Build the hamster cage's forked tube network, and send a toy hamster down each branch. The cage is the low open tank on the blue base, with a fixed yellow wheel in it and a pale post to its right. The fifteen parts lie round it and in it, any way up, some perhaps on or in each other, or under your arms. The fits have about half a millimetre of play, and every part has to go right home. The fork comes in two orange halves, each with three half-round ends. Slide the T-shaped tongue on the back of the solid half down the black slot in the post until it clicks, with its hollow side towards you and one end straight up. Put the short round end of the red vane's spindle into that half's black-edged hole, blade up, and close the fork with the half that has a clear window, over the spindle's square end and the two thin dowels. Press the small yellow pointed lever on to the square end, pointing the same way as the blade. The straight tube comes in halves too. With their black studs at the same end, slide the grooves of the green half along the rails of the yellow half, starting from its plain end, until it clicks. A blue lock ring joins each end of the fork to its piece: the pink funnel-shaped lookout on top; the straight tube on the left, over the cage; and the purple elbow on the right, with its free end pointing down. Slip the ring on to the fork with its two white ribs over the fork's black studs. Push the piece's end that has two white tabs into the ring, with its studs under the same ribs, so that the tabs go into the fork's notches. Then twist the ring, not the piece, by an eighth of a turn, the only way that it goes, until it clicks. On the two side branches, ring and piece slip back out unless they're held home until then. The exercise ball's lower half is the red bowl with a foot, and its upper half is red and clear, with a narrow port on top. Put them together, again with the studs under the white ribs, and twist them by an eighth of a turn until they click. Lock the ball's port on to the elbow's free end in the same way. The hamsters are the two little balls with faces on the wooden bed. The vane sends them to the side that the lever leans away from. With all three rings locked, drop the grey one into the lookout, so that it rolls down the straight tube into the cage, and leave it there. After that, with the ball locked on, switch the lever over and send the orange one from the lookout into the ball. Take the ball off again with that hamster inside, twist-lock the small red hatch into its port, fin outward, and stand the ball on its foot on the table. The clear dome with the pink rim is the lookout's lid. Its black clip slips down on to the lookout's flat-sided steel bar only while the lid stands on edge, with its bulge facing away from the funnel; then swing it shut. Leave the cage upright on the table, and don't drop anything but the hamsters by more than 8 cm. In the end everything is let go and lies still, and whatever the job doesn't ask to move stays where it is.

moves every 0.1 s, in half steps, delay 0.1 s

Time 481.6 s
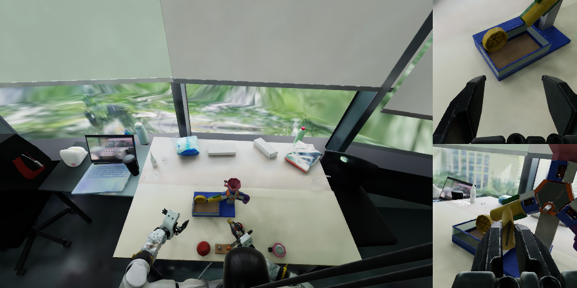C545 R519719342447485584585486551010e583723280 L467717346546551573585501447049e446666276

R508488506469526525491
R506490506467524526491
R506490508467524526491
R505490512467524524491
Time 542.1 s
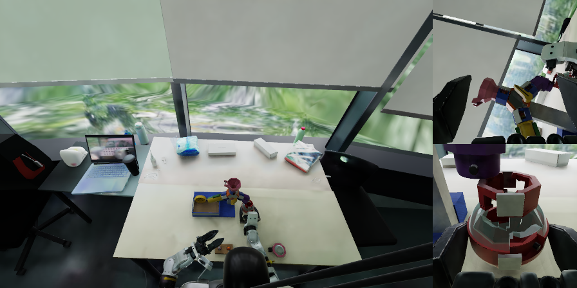C545 R544744374500513599600501500066e559731285 L509710326585473545531595497076e457724266

R478500507
R480500507
R480500507500498500490
R480500507
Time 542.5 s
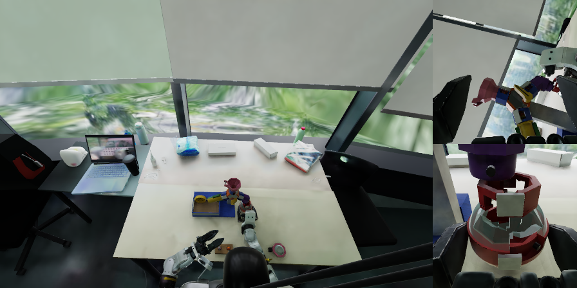C545 R541744375501513599600501499066e557730287 L509710326585473545531595497076e457724266

R486500503
R492498500
R494496500
R494498500
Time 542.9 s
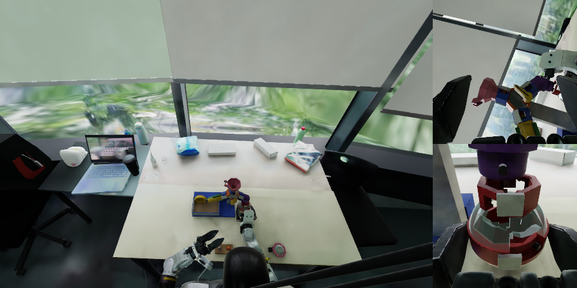C545 R540745376500514599600502499066e556730288 L509710326585473545531595497076e457724266

R494498500
R494496500
R494496500
R494496500
R494496500
R494496500
R494496500
R494496500
R496496500
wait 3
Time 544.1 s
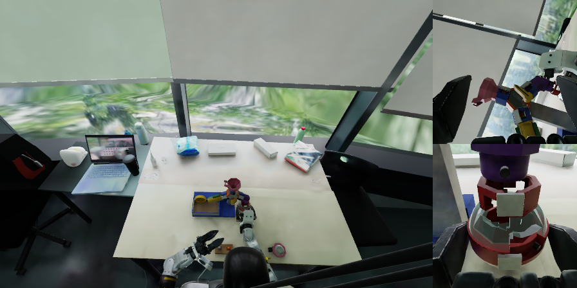C545 R540744376500513599600501500066e556730288 L509710326585473545531595497076e457724266

hold
hold
R496498500500500502490
R492496500500500506490
R494498500
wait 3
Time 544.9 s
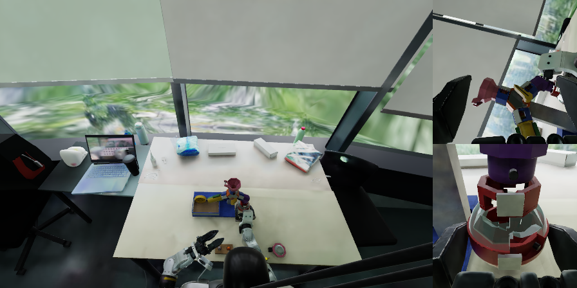C545 R538744376499513599600502500066e555730288 L509710326585473545531595497076e457724266

hold
hold
hold
R500496500
R500492500
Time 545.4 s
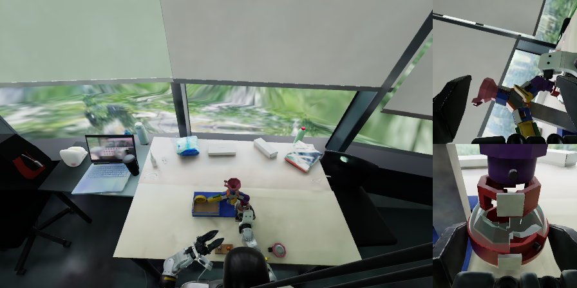C545 R538744376499513599600503500066e555730288 L509710326585473545531595497076e457724266

R500486500
R502484500
R502486498
R500490500
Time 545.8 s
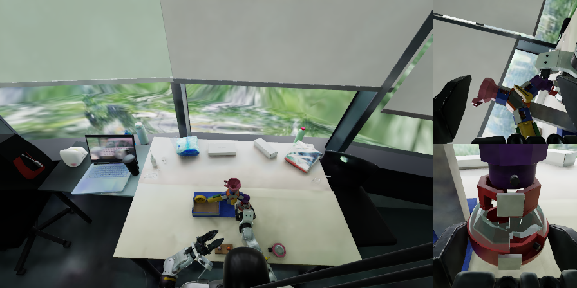C545 R539743375500514599600503499066e556730288 L509710326585473545531595497076e457724266

R498490500
R498492500
R498492500
R498492502
R500492502
R500492500
R498492500
R498492502
R498492502
R498492500
R498492500
R498492502
R500492502
R500492502
R498492500
R498492500
R498492502
R498492502
R498492500
R498492500
R498492502
R500492502
R500492502
R498492500
R498492500
R498496502
R498500502
R498498502
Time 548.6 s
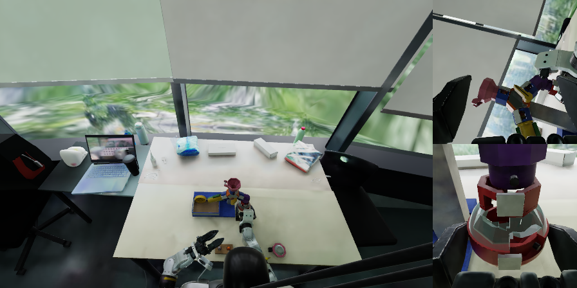C545 R539743375500514599600503499067e556730288 L509710326585473545531595497076e457724266

R496494502
R496494500
R496496498
R498496496
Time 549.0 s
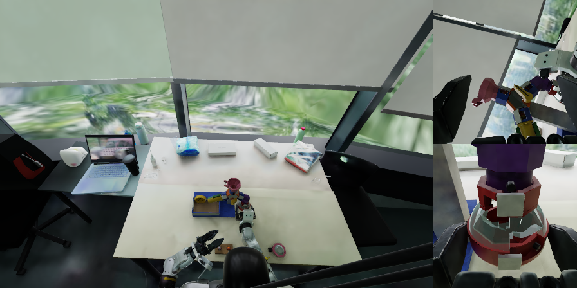C545 R539742376500514599600504499067e556730288 L509710326585473545531595497076e457724266

R500498496
R502500496
R506502498
R506502500
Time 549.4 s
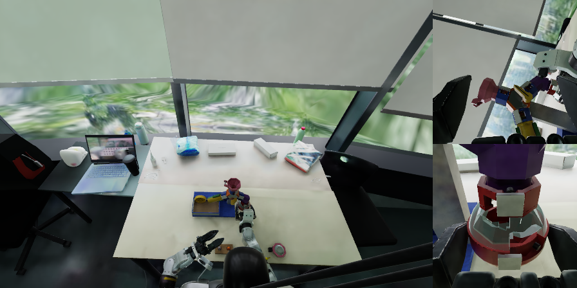C545 R539741375500513599600504499067e556730288 L509710326585473545531595497076e457724266

R504502504
R498502504
R496502504
R496502500
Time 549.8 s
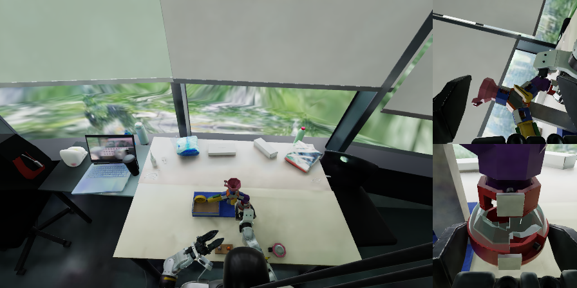C545 R539742376500513599600504499067e556730288 L509710326585473545531595497076e457724266

R494502498
R496500496
R500498496
hold
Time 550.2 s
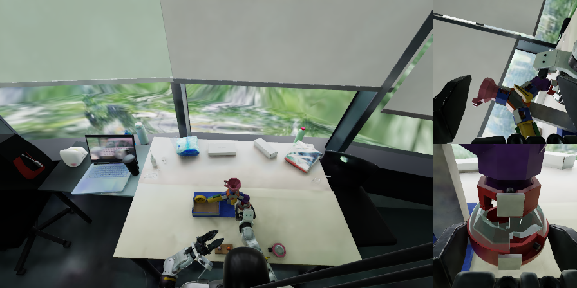C545 R539741376501513599600504499067e556730288 L509710326585473545531595497076e457724266

hold
hold
hold
hold
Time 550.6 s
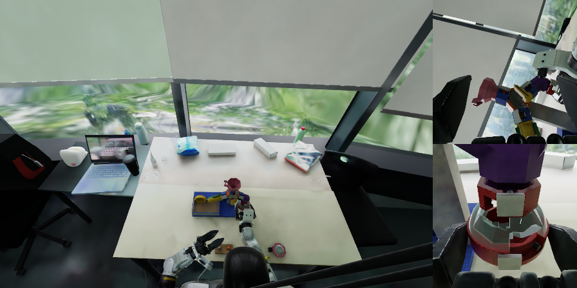C545 R539741376500513599600504499067e556730288 L509710326585473545531595497076e457724266

hold
hold
R500496500
R500492502502500500490
R500488502
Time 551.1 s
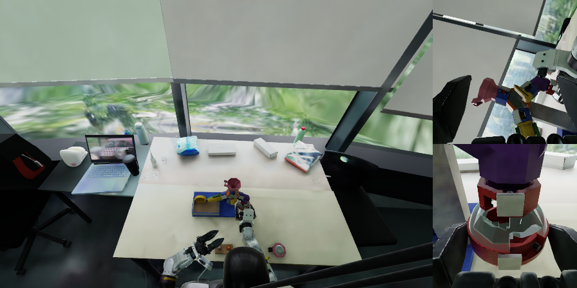C545 R539741376500513599600504500067e556730288 L509710326585473545531595497076e457724266

R500486502
R500482502504500500490
R500482504
R498484504
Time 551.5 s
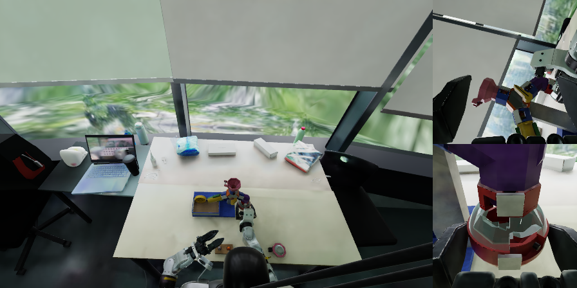C545 R539740376500513599600503499067e556730288 L509710326585473545531595497076e457724266

R498486502
R496486502
R496486504
R496488504
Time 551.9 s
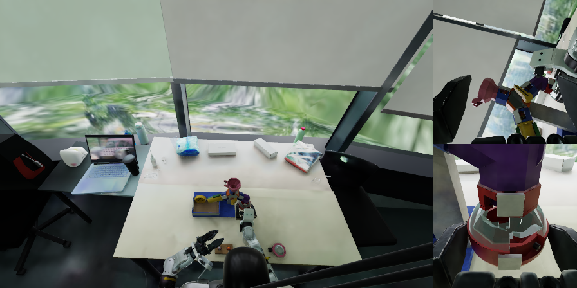C545 R539739376500513599600502499067e557730288 L509710326585473545531595497076e457724266

R496488504
R496486504
R496488504
R496488504
R496488504
R496486504
R496486504
R496488502
R496488504
R496488504
R496488504
R496488502
R496488502
R496488502
R496488502
R496488502
R496490502
R496490502
R496490502
R496490502
R496490502
R496490502
R496490502504484502490
R496490502504468502490
R492490500504456502490
R492492498504454504490
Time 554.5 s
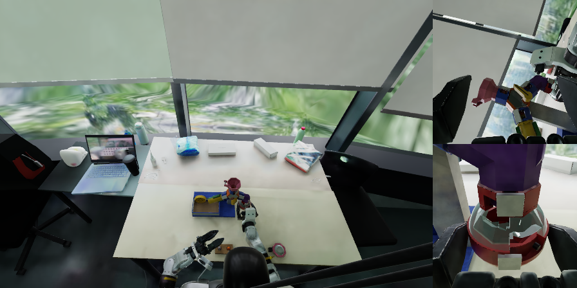C545 R539739376490513599599502510067e560730288 L509710326585473545531595497076e457724266

R492492498504454504490
R494494500504454504490
R496494500504456504490
R496492500504456504490
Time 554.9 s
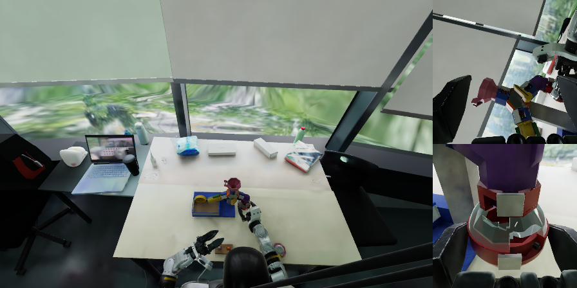C545 R539739375464512592593502536067e567727290 L509710326585473545531595497076e457724266

R498492500502456506490
R498494498502456506490
R500494496504464508490
R502492496506474510490
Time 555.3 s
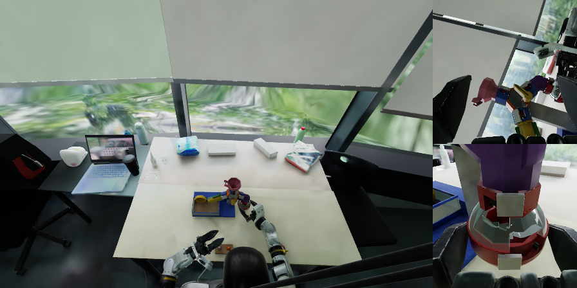C545 R538739375441511580581503559067e569723295 L509710326585473545531595497076e457724266

R504492498506482508490
R506490502504486508490
R506490502502490506490
R506490502500492506490
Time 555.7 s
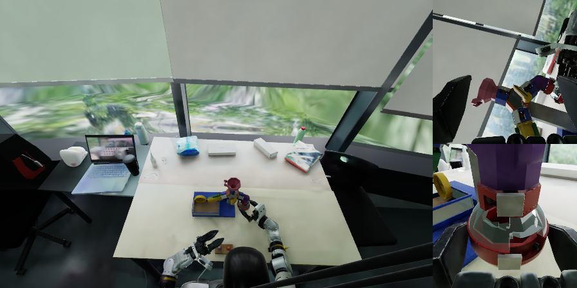C545 R538740374431508572572504569067e567720300 L509710326585473545531595497076e457724266

R504490502500496506490
R504490502
R504490502
R504490502
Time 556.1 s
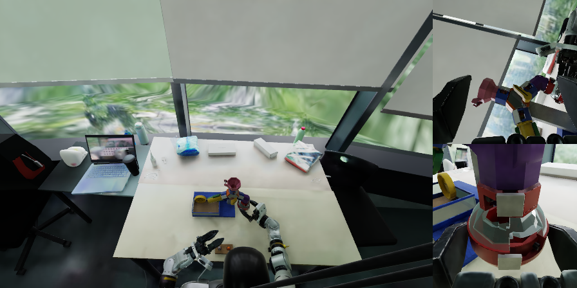C545 R538740374429508570570505571067e567719302 L509710326585473545531595497076e457724266

R504490502
R504490502
R504490502
R504490502
R506496502500502502490
R510500502498502502490
R510500502498502502516
R510500502498502502516
R510500502498502502513
R516514501492506502500
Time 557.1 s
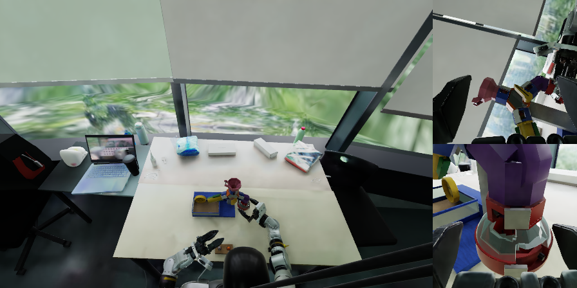C545 R537737374427506568569502573080e567718302 L509710326585473545531595497076e457724266

R516516499492506502500
R518516501492506502500
R516516501492506502500
R518518501490506502500
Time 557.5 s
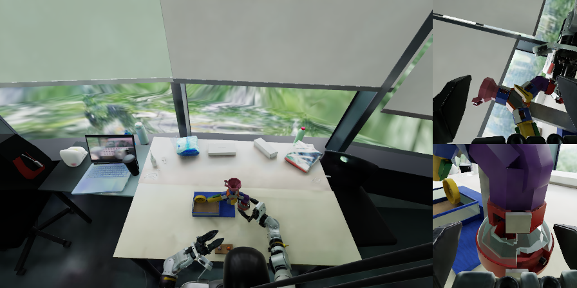C545 R537737374427505568568502573081e567718302 L509710326585473545531595497076e457724266

R518518499490506502500
R520518499490508500500
R520518501490508500500
R532518490490508500500
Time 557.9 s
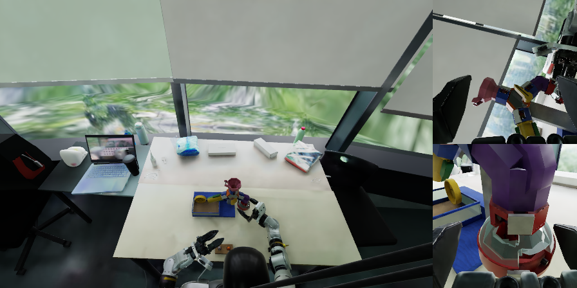C545 R536737374426505568568502574081e567719302 L509710326585473545531595497076e457724266

R541520482490506500500
R541516478492506502500
R531514486492506502500
R529514489490508500500
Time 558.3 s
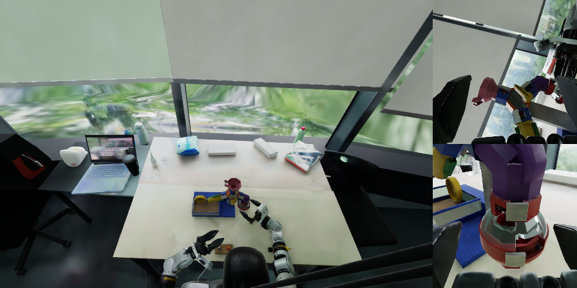C545 R539737372427505568568502573081e570720298 L509710326585473545531595497076e457724266

R534516490490508500500
R533516488490508500500
R533518488490506502500
R535518488490506500500
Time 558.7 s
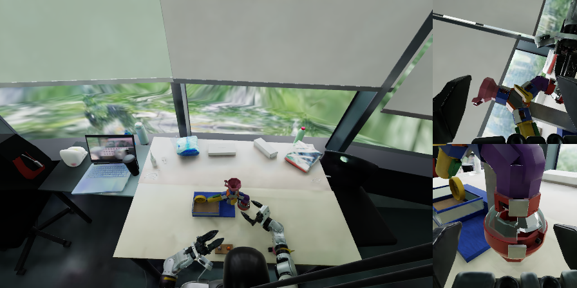C545 R541736369426505568568502574081e572722295 L509710326585473545531595497076e457724266

R536518490490508500500
R534516492490508500500
R528516497492508502500
R528518499492510502500
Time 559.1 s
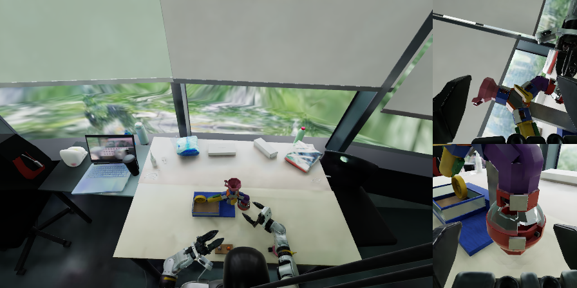C545 R542736368426505567567502574081e574722294 L509710326585473545531595497076e457724266

R526518501490510502500
R524518501490508502500
R524518501490508502500
R526518501490510500500
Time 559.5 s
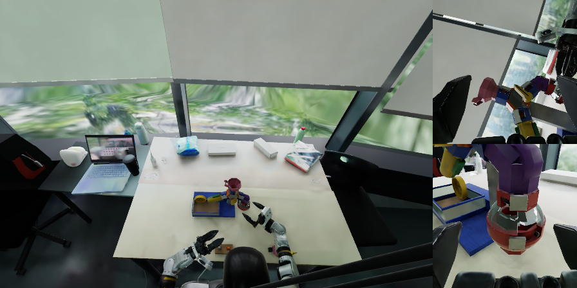C545 R542736368426505567567502574081e574722293 L509710326585473545531595497076e457724266

R524516501492508500500
R524518501492508500500
R526520501490508500500
R526518501490508500500
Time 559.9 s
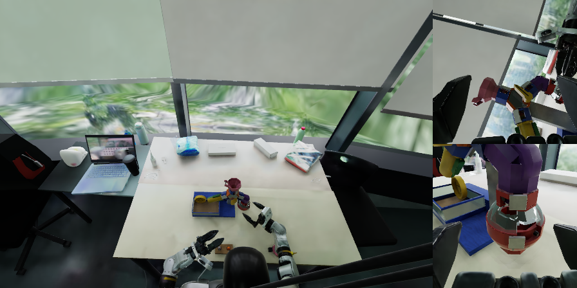C545 R543736368426505567568502574081e574722293 L509710326585473545531595497076e457724266

R524518501490508500500
R524518501490508502500
R526518501492508500500
R526518503492510500500
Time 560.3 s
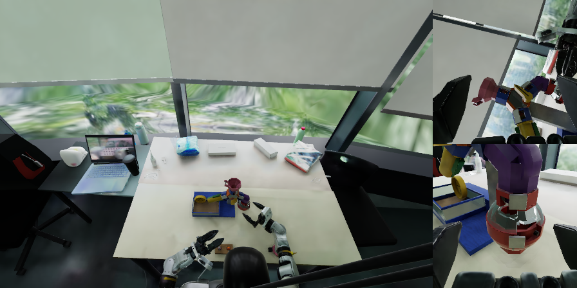C545 R543736368426505567567502574081e574722293 L509710326585473545531595497076e457724266

R524516503492508500500
R524516503490508500500
R524518501490508502500
R524518501490508502500
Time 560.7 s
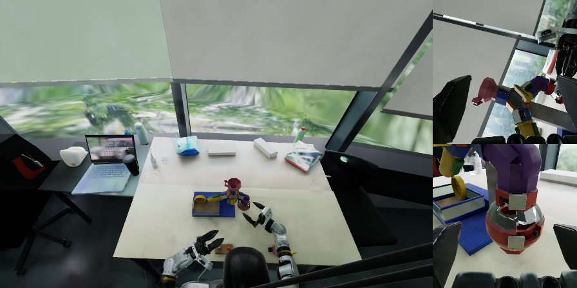C545 R543736368426505567567502574081e574722294 L509710326585473545531595497076e457724266

R524516501492508500500
R524518501492508500500
R524516501492510500500
R524518501490510500500
R524518501490508500500
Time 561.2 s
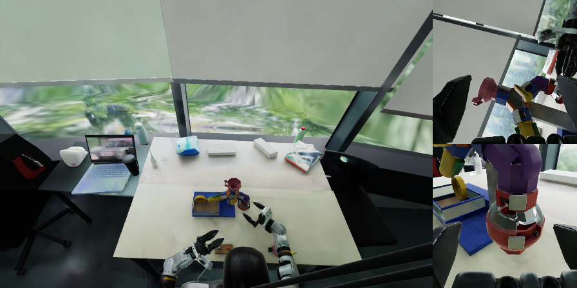C545 R542736368426505567567502574081e574722293 L509710326585473545531595497076e457724266

R526520501490508500500
R526522501490508500500
R526520501490508500500
R530526501488510501500
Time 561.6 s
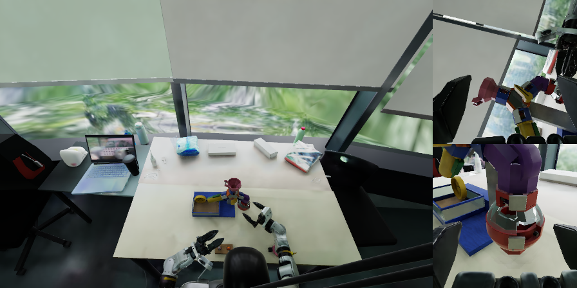C545 R543736368426505568568502574081e574722293 L509710326585473545531595497076e457724266

R534530500486512501500
R538534500486514501500
R536530500486512501500
R532526500488510501500
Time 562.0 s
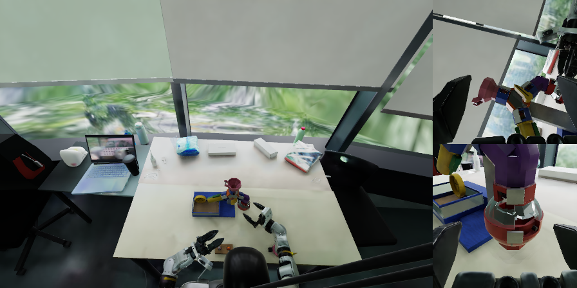C545 R543738368427506568568503573081e574722293 L509710326585473545531595497076e457724266

R528522501490510500500
R522510501494508500500
R512498501498504502500
R514502499
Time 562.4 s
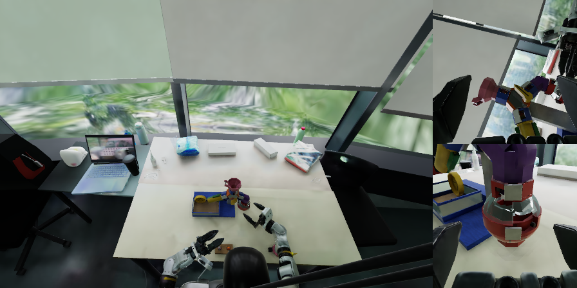C545 R543738368427506568568503573081e574722293 L509710326585473545531595497076e457724266

R520512501494506500500
R522514501492506500500
R522516501490508500500
R522518501490508500500
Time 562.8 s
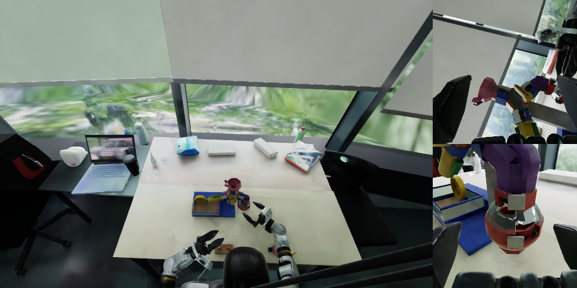C545 R543736368427505568568502573081e574722293 L509710326585473545531595497076e457724266

R524518501492508500500
R526522501490508500500
R526520501490508500500
R524518501490508500500
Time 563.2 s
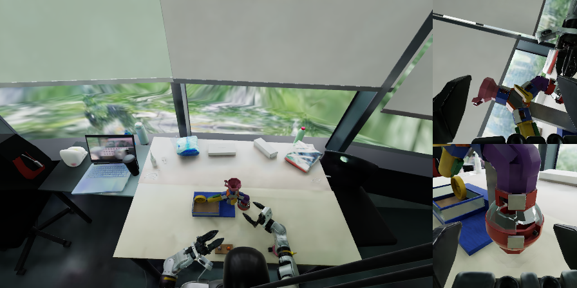C545 R543736368427505568568502573081e574722293 L509710326585473545531595497076e457724266

R522518501490508500500
R524518501492508500500
R524518501492508500500
R524518501490508500500
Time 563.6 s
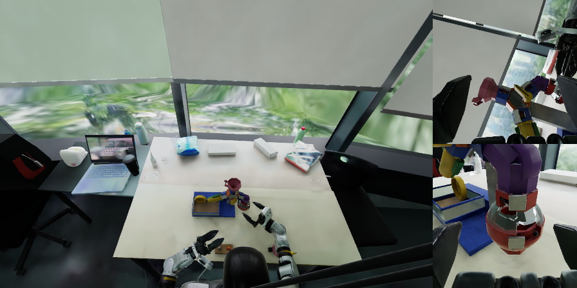C545 R543736368426505568568502574081e574722293 L509710326585473545531595497076e457724266

R524518501490508500500
R522518501490508500500
R524520501490508500500
R524520501490508500500
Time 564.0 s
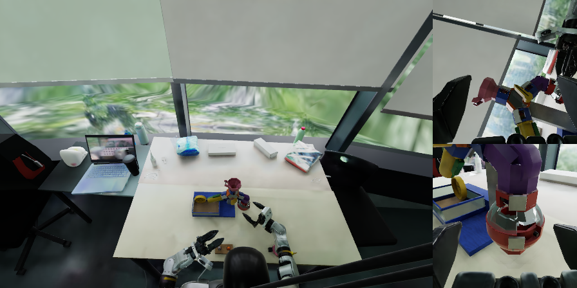C545 R543736368426505567568502574081e574722293 L509710326585473545531595497076e457724266

R524520501490508500500
R524520501490508500500
R524520501490508500500
R520516499492506502500
R516510499496504502500
R510504500
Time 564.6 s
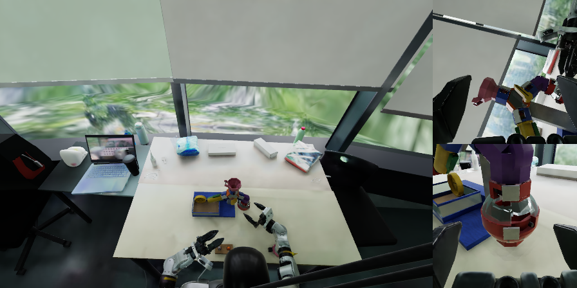C545 R545738368428507569569505572081e574722293 L509710326585473545531595497076e457724266

R506502500
hold
hold
L498510500486502509468
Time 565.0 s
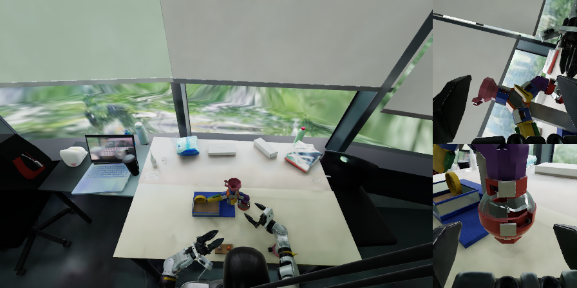C545 R545739368428507569570505572081e574722293 L509710326585473545531595497076e457724266

L496522502473502515468
L496526502463502520481
L496526504461502520500
L496526504461502520500
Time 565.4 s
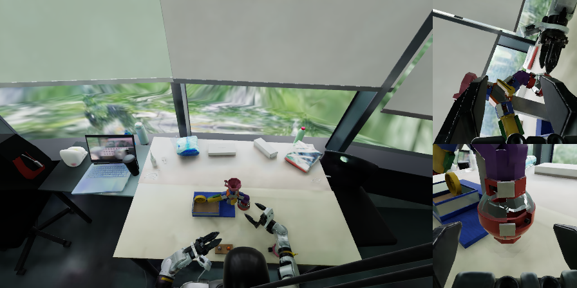C545 R545738368428507569570505571081e574722293 L508715326588490547520596482044e453720265

L494526504461502520500
L494528502459500520500
L494528502459500522500
L496528502461500522500
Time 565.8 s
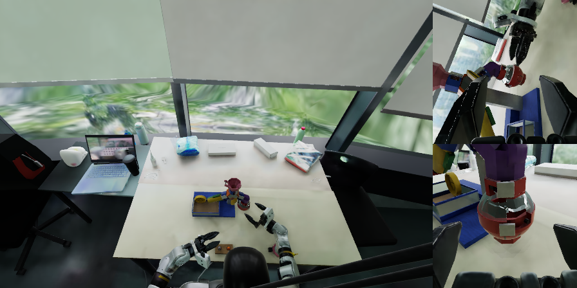C545 R546738368428507569570505571081e574722293 L507720326588514545507591459044e447714267

L494528502461500522500
L494528502461500522500
L492530502461500522500
L492530502459500522500
